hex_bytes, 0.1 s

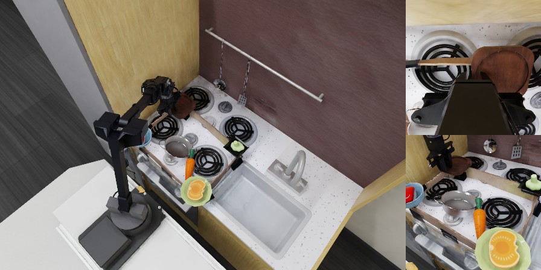R -104 814 585, 5 100 7, 69 -8 72, 20. Camera 946, 1 86 51, 100 -1 0

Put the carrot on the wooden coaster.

8058107787E5814820A4B
